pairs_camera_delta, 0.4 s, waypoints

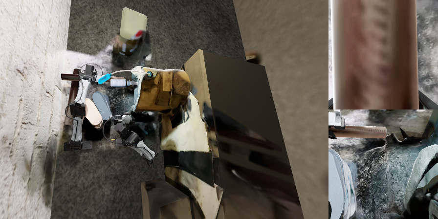R -307 51 999, -26 -70 66, 92 2 38, 98. L -624 -281 1193, -16 -18 97, -4 98 18, 55. Camera 1336, 39 -22 -89

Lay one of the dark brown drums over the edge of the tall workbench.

R: position x=+0 y=+0 z=+0 | L: position x=+13 y=-10 z=-23 rotation rx=+2.7 ry=+1.2 rz=+1.8 grip=-40
